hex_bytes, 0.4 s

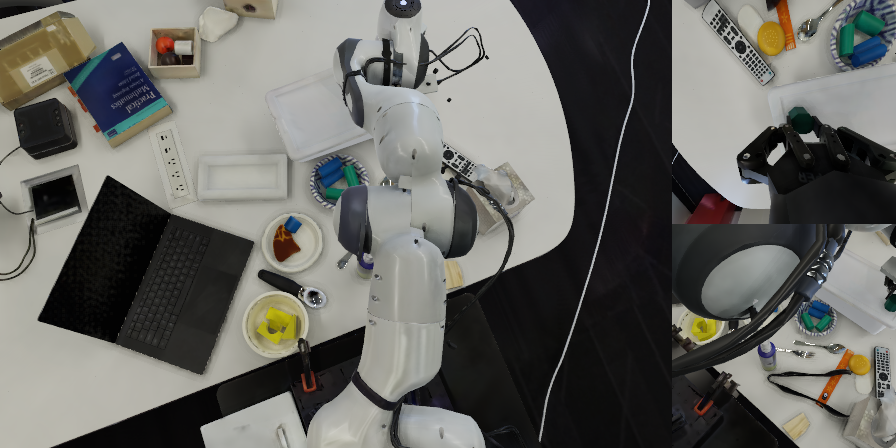R 118 1287 701, 1 100 1, -98 1 -19, 40. Camera 1443, -1 96 27, 100 1 0

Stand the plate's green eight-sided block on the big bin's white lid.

800800800800800800EE8
